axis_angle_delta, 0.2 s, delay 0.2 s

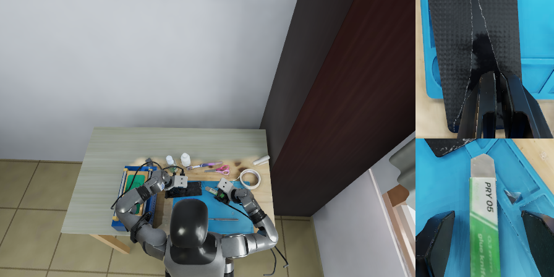R 272 -91 14, 34 68 -65, 89 -46 -1, 52. L 272 98 24, -2 -36 -93, -100 1 2, 4. Camera -157 -50 1129, 55 1 -84, 1 -100 0

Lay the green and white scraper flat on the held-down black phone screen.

right position: -0.1 0.3 -0.4; rotation: 0.68 0.31 0.67 0.7; gripper: 4.3
left position: -0.2 0.2 -1.3; rotation: 0.33 0.93 0.14 0.3; gripper: 0.4
